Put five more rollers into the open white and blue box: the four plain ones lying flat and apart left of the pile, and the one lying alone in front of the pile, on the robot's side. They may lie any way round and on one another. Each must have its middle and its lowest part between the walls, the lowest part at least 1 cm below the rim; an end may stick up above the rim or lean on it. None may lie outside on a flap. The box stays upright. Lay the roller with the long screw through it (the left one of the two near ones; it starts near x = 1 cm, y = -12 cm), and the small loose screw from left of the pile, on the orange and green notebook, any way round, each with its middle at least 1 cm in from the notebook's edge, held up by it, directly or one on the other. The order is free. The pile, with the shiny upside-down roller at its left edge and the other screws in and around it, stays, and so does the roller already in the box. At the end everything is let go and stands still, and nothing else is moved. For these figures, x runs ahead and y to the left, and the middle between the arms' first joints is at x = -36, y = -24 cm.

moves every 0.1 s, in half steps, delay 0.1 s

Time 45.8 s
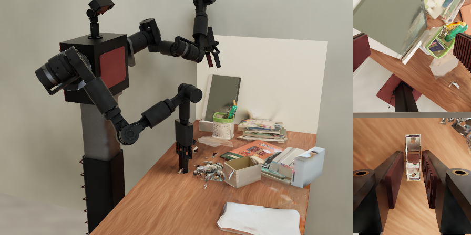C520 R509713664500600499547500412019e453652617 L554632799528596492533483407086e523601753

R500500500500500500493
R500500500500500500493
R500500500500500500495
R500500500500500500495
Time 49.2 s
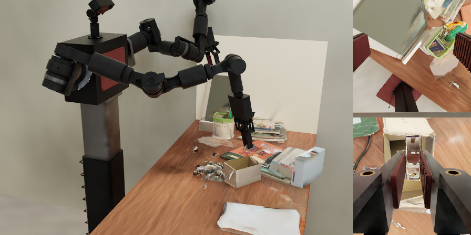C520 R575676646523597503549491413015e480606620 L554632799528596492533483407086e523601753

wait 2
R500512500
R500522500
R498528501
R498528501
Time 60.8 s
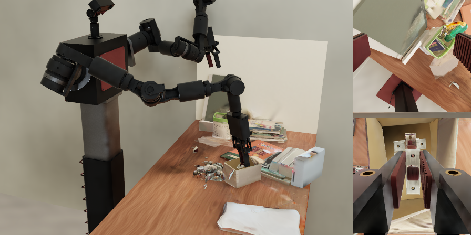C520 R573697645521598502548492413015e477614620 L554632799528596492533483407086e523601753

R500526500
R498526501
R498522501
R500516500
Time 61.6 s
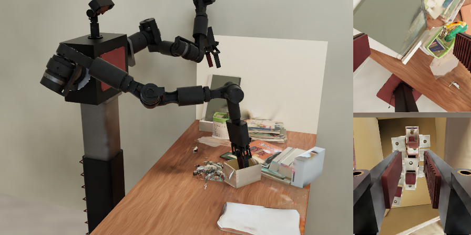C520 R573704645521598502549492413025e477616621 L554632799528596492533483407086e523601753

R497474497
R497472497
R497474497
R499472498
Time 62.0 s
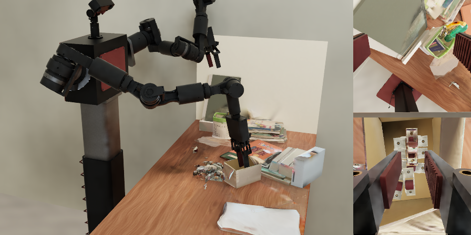C520 R572698645521598502549492413026e477616619 L554632799528596492533483407086e523601753

R497472497
R497472499
R497474499
R497472497
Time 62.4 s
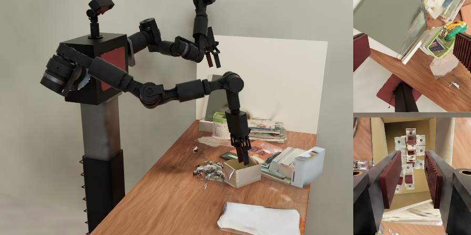C520 R571692644521598502549492413026e477615617 L554632799528596492533483407086e523601753

R497472497500500500520
R499472496500500500520
R499472498500500500514
R497474499
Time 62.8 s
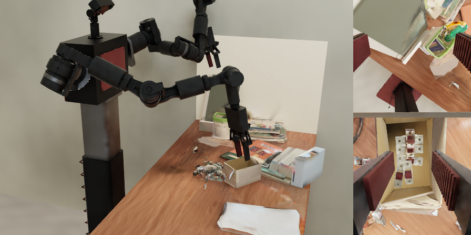C520 R570686643520598502549492413044e477613616 L554632799528596492533483407086e523601753

R499484498
R500494500
hold
hold
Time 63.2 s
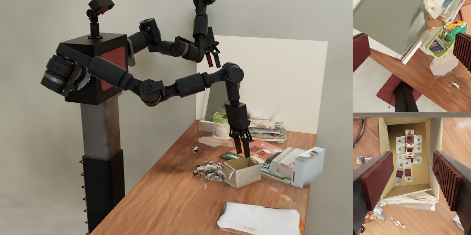C520 R570684643521598502549492413044e478613617 L554632799528596492533483407086e523601753

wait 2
R486512537499492503500e500504517
R446542631497470510500e497512561
R389570732495444517500e490520612
R339576787494430519500e476520645
R394542675498456511500e482512590
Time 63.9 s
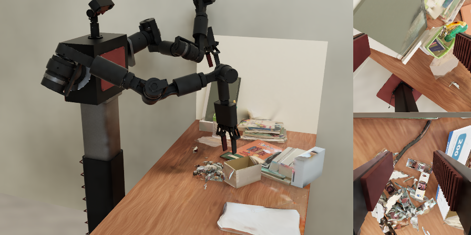C520 R555694676512599504572494431044e476615631 L554632799528596492533483407086e523601753

R385532657496456508500e476506585
R357538674493448509500e465504602
R377526641495458508500e468502586
R448508555497484503500e485500535
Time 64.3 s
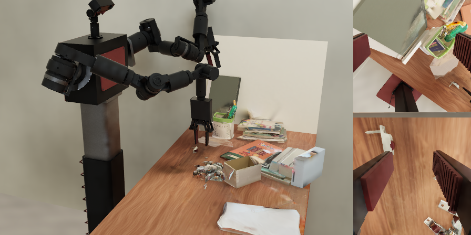C520 R526702715502600504593500463044e471617651 L554632799528596492533483407086e523601753

R491502510
hold
hold
hold
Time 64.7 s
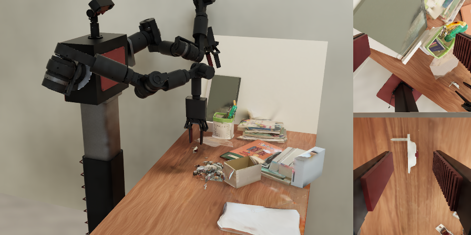C520 R525702716502600503593500464044e469616655 L554632799528596492533483407086e523601753

hold
R500512500500500500495
R499524498500502500495
R499528498500502500495
R499528498500502500494
R498528501500502500495
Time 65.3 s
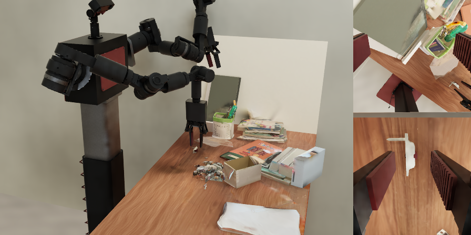C520 R525707715502600503593499463038e469618655 L554632799528596492533483407086e523601753

R498526501
R500516500e504492499
R500512500e506488498
R501512497
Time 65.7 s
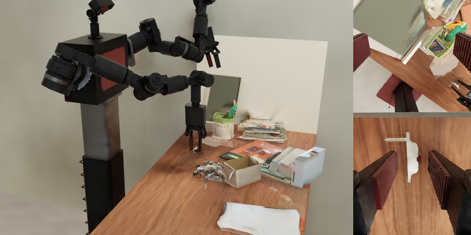C520 R525711716502600503593499462034e469618655 L554632799528596492533483407086e523601753

R501510497500500500495
R500508500500500500495
R500504500500500500493
R498500501500500500493
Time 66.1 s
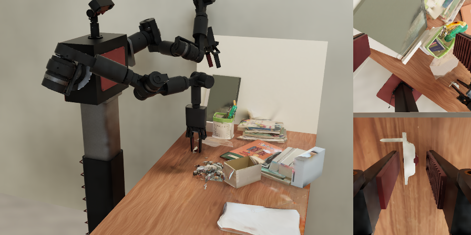C520 R525713715502600503593499462029e469618654 L554632799528596492533483407086e523601753

R498500501500500500493
R500500500500500500493
R500500500500500500493
R500500500500500500493
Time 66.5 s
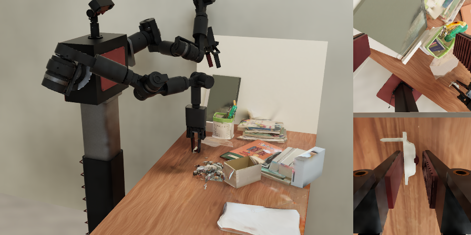C520 R525713715502600503593499462019e469618654 L554632799528596492533483407086e523601753

R500500500500500500493
R500500500500500500494
R500500500500500500495
R500500500500500500495
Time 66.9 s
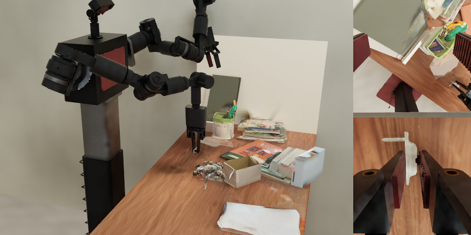C520 R525713715502600503593499462014e469618654 L554632799528596492533483407086e523601753

R500488500500500500506
R500476500
R503472501
R500472500
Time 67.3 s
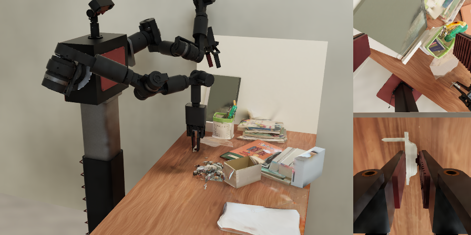C520 R525711715502600502593499462014e469617654 L554632799528596492533483407086e523601753

R500472500
R503472501e509480495
R503484501e508482497
R502494499
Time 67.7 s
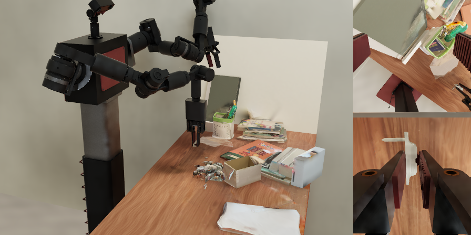C520 R525704716502600503593499463014e470615653 L554632799528596492533483407086e523601753

hold
hold
hold
R525500499505504496500e501504496
R592500494513512484500e504516482
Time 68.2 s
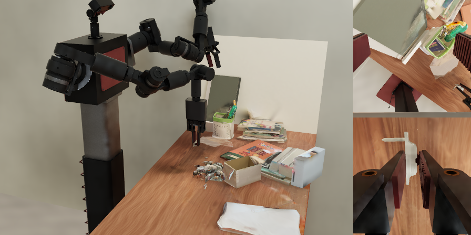C520 R527705716503600504592499461014e471615651 L554632799528596492533483407086e523601753

R662498472521522471500e506528464
R699492438522528462500e505538449
R687488410519528463500e504538447
R623490423510520475500e501526463
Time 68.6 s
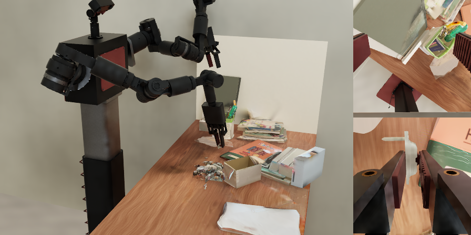C520 R564703705529594516582484445014e472620646 L554632799528596492533483407086e523601753

R548498463503510490500e500510487
R510500492
hold
hold
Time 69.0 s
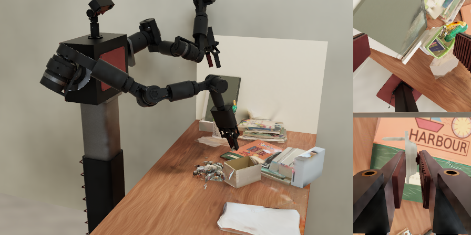C520 R570703700534593515579481442014e472622642 L554632799528596492533483407086e523601753

hold
R500510500
R500518500
R498514501
R498514501
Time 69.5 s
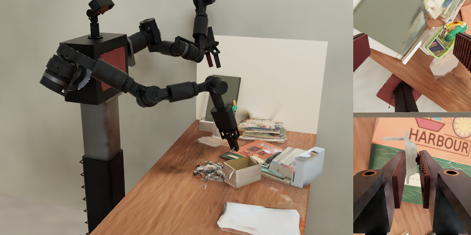C520 R570705700534593515579481441014e471623642 L554632799528596492533483407086e523601753

R500514500
R500512500
R500508500
R500504500500498500514
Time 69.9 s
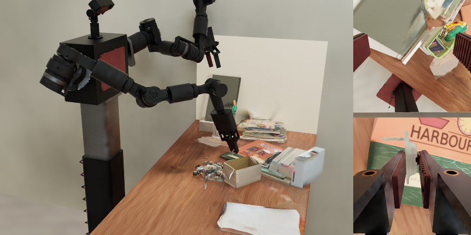C520 R570707700534593515579481441014e471623642 L554632799528596492533483407086e523601753

R500500500500498500514e506490493
R500490500500500500512e508486493
R502480499
R503476501500500500508
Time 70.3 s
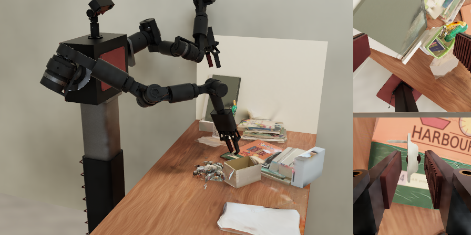C520 R570706700534593516579481442026e472622642 L554632799528596492533483407086e523601753

R503474501500500500508
R503474501500500500506
R503474501
R500486500
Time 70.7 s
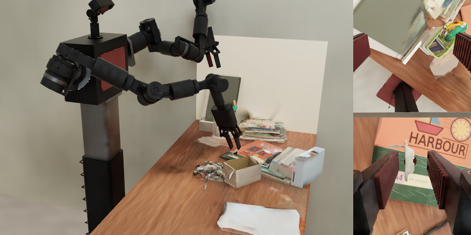C520 R571701701534593515579481442032e473620642 L554632799528596492533483407086e523601753

hold
hold
hold
R481506501498504507500e500494506
R428518496496516525500e500486517
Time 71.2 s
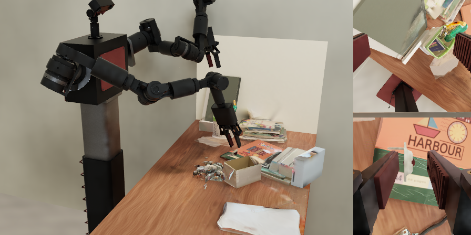C520 R570700700534593515579481441032e473619642 L554632799528596492533483407086e523601753

R374522493492526541500e501480525
R348516487485530546500e499476532
R360502483483528540500e498478530
R405494486486516526500e499486520
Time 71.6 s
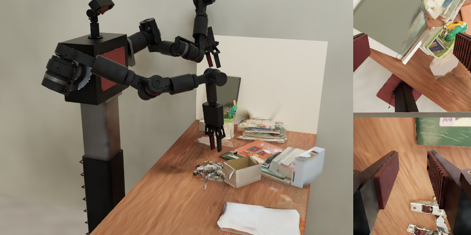C520 R544703698508600504567498426032e473616646 L554632799528596492533483407086e523601753

R464496494495504510500e499492509
R494500500
hold
hold
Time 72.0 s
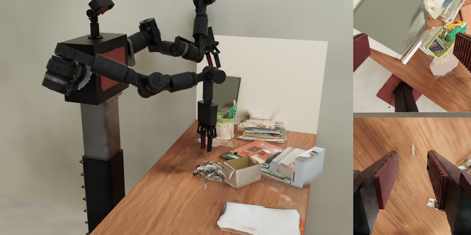C520 R536703697500600500564500423032e473614648 L554632799528596492533483407086e523601753

hold
R497510499500500500495
R497520499500500500495
R497524499500500500495
R497524499500500500494
R497524497498500501495
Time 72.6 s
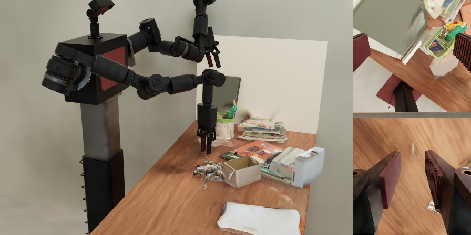C520 R535706697500600500564500423026e472616648 L554632799528596492533483407086e523601753

R499524498
R500520500
R500516500
R498512501
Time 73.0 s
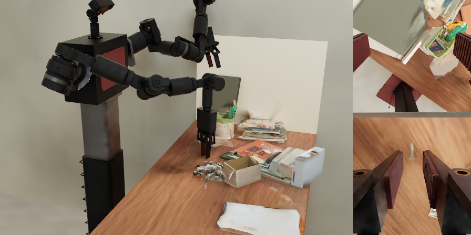C520 R535711696499600499564500423022e472617649 L554632799528596492533483407086e523601753

R498508501
R500506500500500500495
R501506502500500500495
R500504500500500500494e504492494
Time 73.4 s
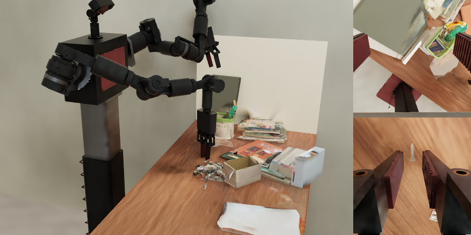C520 R535713696499600499564500423019e472617649 L554632799528596492533483407086e523601753

R500502500e504494492
R502502499500500500494
R502502499500500500495
R500500500500500500495
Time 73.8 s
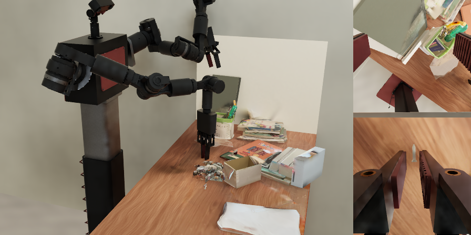C520 R535713697499600500564500423011e472616649 L554632799528596492533483407086e523601753

R500500500500500500495
R499500498499500498495
R499500498500500500495
R500502500500500500495
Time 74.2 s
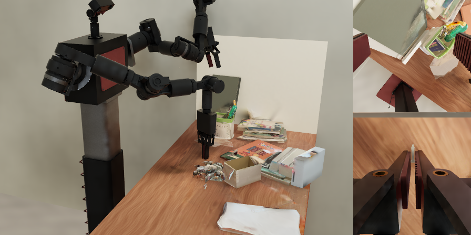C520 R535713696499600500564500424005e472616649 L554632799528596492533483407086e523601753

R500500500500500500495
R500500500500498500495
R500488500500500500507
R500476500
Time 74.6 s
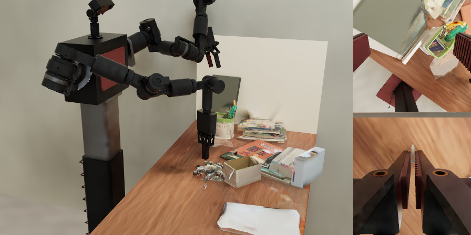C520 R535713696499600499564500423005e472616649 L554632799528596492533483407086e523601753

R500472500
R503472501
R502472499
R500472500
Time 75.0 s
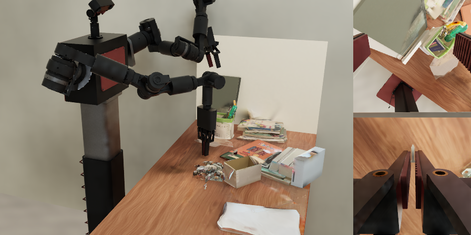C520 R535707696499600499564500423005e473615648 L554632799528596492533483407086e523601753

R500484500
R501494502e504492494
Re504492494
hold
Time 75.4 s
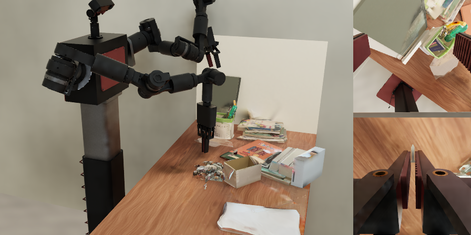C520 R535705697499600499564500423005e473614647 L554632799528596492533483407086e523601753

hold
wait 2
R523504500504502494500e501510491
R585510501513508478500e499528473
R650508485522516462500e496546455
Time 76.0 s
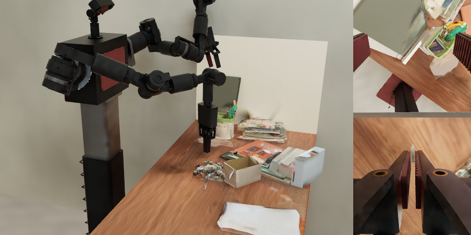C520 R540705697504600502563499423005e473615645 L554632799528596492533483407086e523601753

R684496460525520452500e494556443
R671486437520522455500e491554446
R612486444510516469500e491536465
R543494472504506488500e496514484
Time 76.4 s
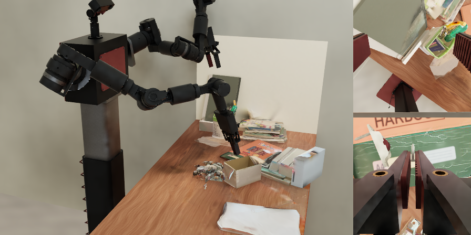C520 R574704688535593513551493414005e472624636 L554632799528596492533483407086e523601753

R508500493
hold
hold
hold
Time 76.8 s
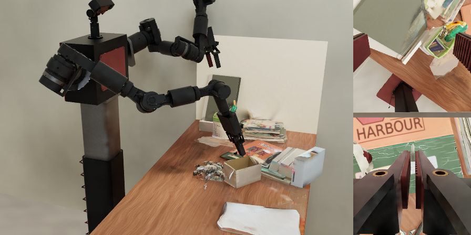C520 R577704686539591514550492414005e472626634 L554632799528596492533483407086e523601753

R501510502
R500522500
R498522501
R498518501
R500512500
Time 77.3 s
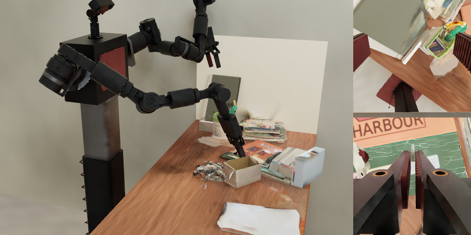C520 R577707686539591514550493414005e471627635 L554632799528596492533483407086e523601753

R500508500
R500504500500500500514
R500500500500500500511
R500490500500500500508
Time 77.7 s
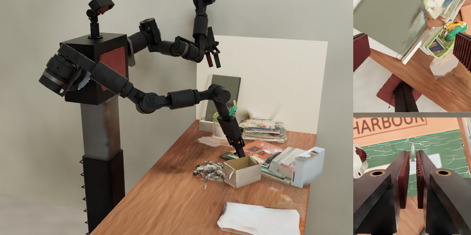C520 R577708686539591514550493414010e471627635 L554632799528596492533483407086e523601753

R501478502
R503474501
R504474501
R503474501
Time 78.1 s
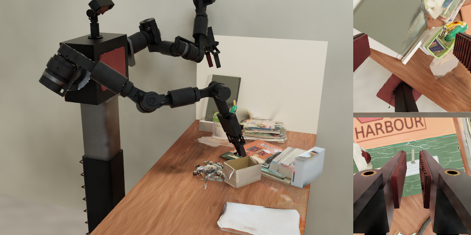C520 R577704687539591514550492414014e472626635 L554632799528596492533483407086e523601753

R503472501
R503472501
R503472501
R503472501500500500531
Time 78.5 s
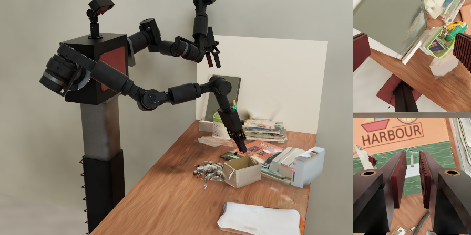C520 R578699687539591514550492414014e473624635 L554632799528596492533483407086e523601753

R503472501500500500531
R503472501500500500522
R503474501500500500506
R503484501
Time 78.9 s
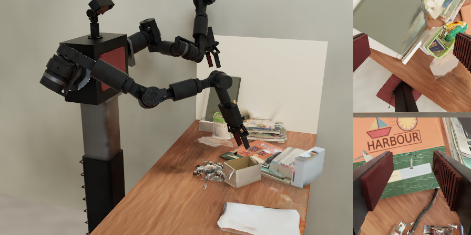C520 R578693687538591514550492414044e474621635 L554632799528596492533483407086e523601753

R502494499
hold
hold
hold
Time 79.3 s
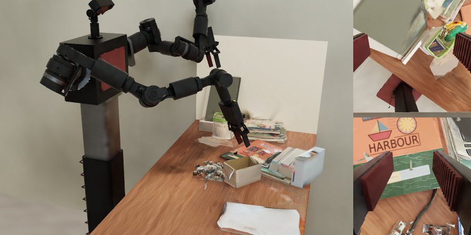C520 R578692687539591514550492414044e474621635 L554632799528596492533483407086e523601753

hold
hold
hold
hold
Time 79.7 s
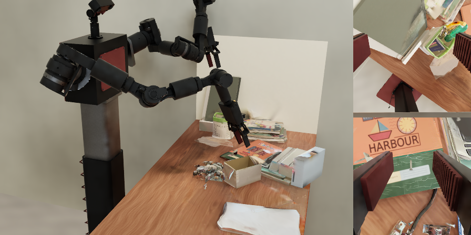C520 R578692687539591514550492414044e474621635 L554632799528596492533483407086e523601753

hold
hold
hold
hold
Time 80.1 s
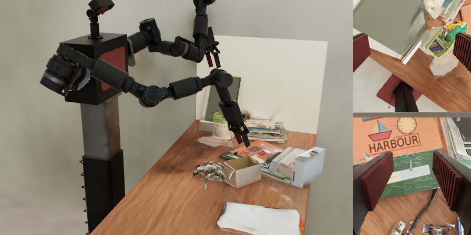C520 R578692687539591514550492414044e474621635 L554632799528596492533483407086e523601753

hold
hold
hold
hold
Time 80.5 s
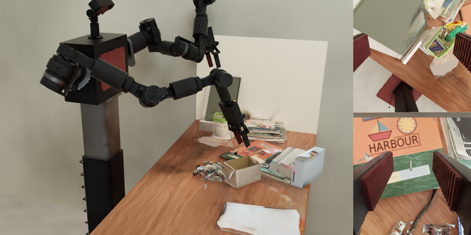C520 R578692687539591514550492414044e474621635 L554632799528596492533483407086e523601753

done
